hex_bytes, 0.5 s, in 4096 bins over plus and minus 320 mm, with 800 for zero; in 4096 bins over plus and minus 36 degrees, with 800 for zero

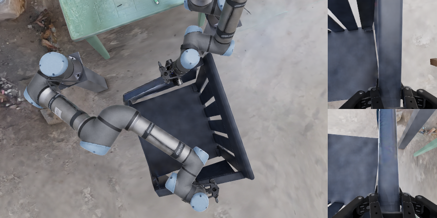R -11 1568 207, -30 95 -13, -43 -1 90, 40. L 120 1573 -346, 2 100 2, 23 2 -97, 39. Camera 1597, -3 100 3, 100 3 0

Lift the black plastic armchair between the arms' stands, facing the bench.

7897EA7D07B5802907FFF7597DD7E07F181190EFFD
